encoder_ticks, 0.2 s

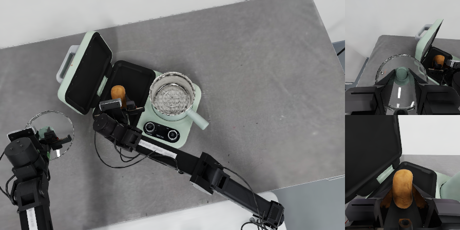R joints 51 149 132 -20 44 29, 501 130 95, 89 -3 -46, -2 -100 3, 45. L joints 7 73 71 -36 2 0, 384 346 252, 76 9 -65, 12 -99 0, 30. Camera 123 12 1120, 26 -5 -96, -20 -98 0
2628,3745,3550,1815,2551,2375,45,2122,2878,2855,1635,2065,2044,30

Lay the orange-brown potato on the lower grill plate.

2624,3749,3558,1812,2551,2381,62,2122,2878,2855,1635,2065,2044,0
